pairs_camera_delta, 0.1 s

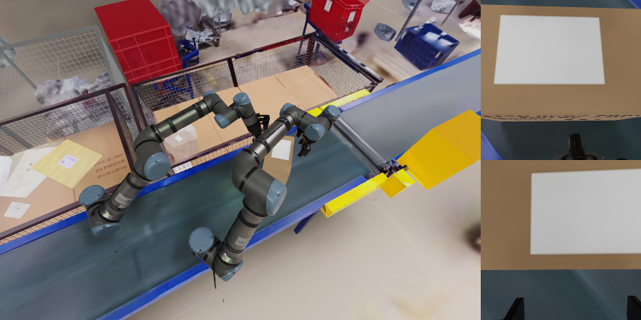R 333 -57 1237, -26 51 82, 22 -80 56, 88. L 118 -102 1255, 37 61 70, -22 79 -58, 0. Camera 1628, 0 -53 -85

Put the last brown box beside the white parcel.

R: position x=-4 y=+17 z=+29 | L: position x=+6 y=+17 z=+27 rotation rx=+0.1 ry=-0.1 rz=-0.1 grip=-1
